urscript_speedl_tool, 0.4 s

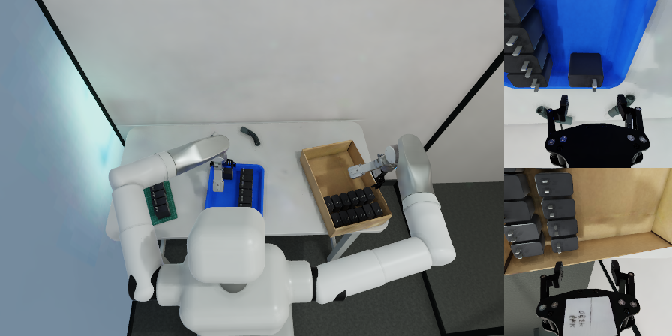R 480 1050 616, -2 98 21, -23 -21 95, 69. L -122 1112 705, 1 95 31, -100 0 3, 69. Camera 1218, 0 85 53, 100 0 0

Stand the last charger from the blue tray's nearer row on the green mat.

speedl(in_tool([0.000, 0.000, 0.000, 0.00, 0.00, 0.00]), a=5) # right
rq_move(1) # right
speedl(in_tool([-0.001, -0.014, 0.001, 0.01, 0.00, 0.05]), a=5) # left
rq_move(2) # left
